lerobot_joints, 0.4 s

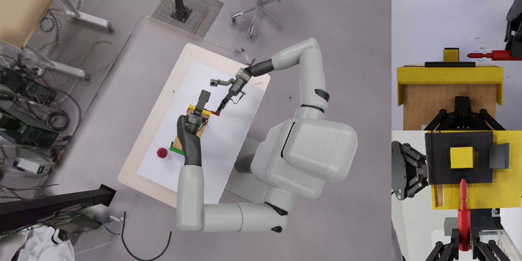R joints 44 69 -88 -93 122 35 51, 332 -126 184, 20 98 0, 0 1 -100, 13. L joints -108 21 112 -93 -80 45 -29, 402 -61 224, 2 -41 -91, -100 -5 0, 0. Camera 313 192 1240, 8 -17 -98, -91 -42 0
{"right_j1.pos": 43.9, "right_j2.pos": 69.5, "right_j3.pos": -88.2, "right_j4.pos": -92.7, "right_j5.pos": 122.4, "right_j6.pos": 35.0, "right_j7.pos": 51.2, "right_grip.pos": 18, "left_j1.pos": -107.8, "left_j2.pos": 20.9, "left_j3.pos": 112.4, "left_j4.pos": -92.6, "left_j5.pos": -79.9, "left_j6.pos": 44.5, "left_j7.pos": -28.9, "left_grip.pos": 0}

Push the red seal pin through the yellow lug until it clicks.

{"right_j1.pos": 44.2, "right_j2.pos": 68.9, "right_j3.pos": -88.1, "right_j4.pos": -92.2, "right_j5.pos": 122.7, "right_j6.pos": 35.2, "right_j7.pos": 50.9, "right_grip.pos": 0, "left_j1.pos": -107.5, "left_j2.pos": 20.8, "left_j3.pos": 112.6, "left_j4.pos": -92.6, "left_j5.pos": -79.8, "left_j6.pos": 44.4, "left_j7.pos": -28.6, "left_grip.pos": 0}
